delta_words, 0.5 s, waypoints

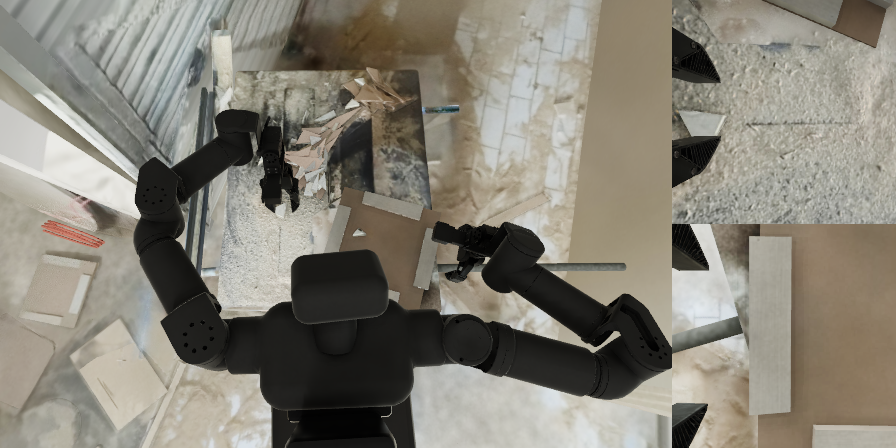R 318 1126 261, -17 98 5, 28 0 96, 108. L -165 1107 401, 0 94 -34, -100 0 -1, 51. Camera 1164, -1 95 30, 100 1 0

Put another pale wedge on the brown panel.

R right 0 tipaway 0 L left 16 down 2 away 10 cw 4 open 1
